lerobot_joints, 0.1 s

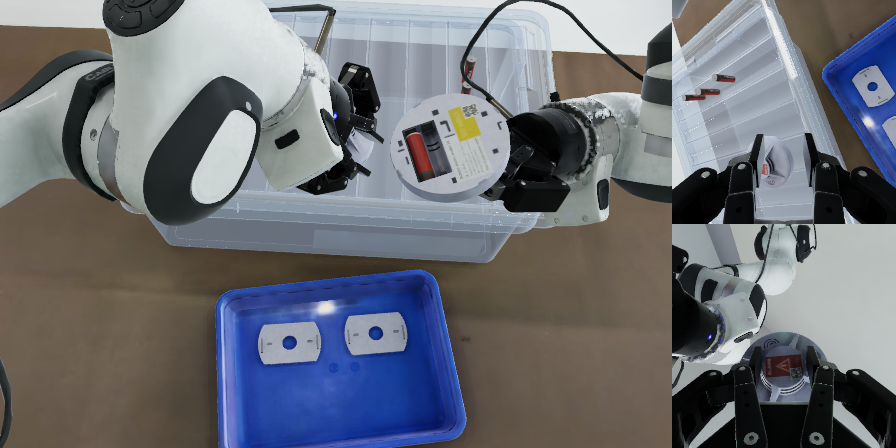R joints 19 0 -7 -130 97 56 65, 323 -59 454, -54 72 44, -76 -64 11, 45. L joints -24 -21 -18 -127 -21 136 88, 421 15 339, 29 -42 -86, -83 34 -44, 36. Camera 1 13 910, 50 4 -87, 7 -100 -1
{"right_j1.pos": 18.7, "right_j2.pos": -0.4, "right_j3.pos": -6.8, "right_j4.pos": -129.6, "right_j5.pos": 96.6, "right_j6.pos": 55.7, "right_j7.pos": 64.9, "right_grip.pos": 52, "left_j1.pos": -24.3, "left_j2.pos": -21.0, "left_j3.pos": -18.2, "left_j4.pos": -126.7, "left_j5.pos": -20.9, "left_j6.pos": 135.7, "left_j7.pos": 87.6, "left_grip.pos": 41}

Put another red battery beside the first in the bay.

{"right_j1.pos": 18.7, "right_j2.pos": -0.4, "right_j3.pos": -6.8, "right_j4.pos": -129.5, "right_j5.pos": 96.6, "right_j6.pos": 55.7, "right_j7.pos": 64.9, "right_grip.pos": 6, "left_j1.pos": -24.5, "left_j2.pos": -14.3, "left_j3.pos": -16.3, "left_j4.pos": -120.9, "left_j5.pos": -26.4, "left_j6.pos": 137.3, "left_j7.pos": 88.9, "left_grip.pos": 41}
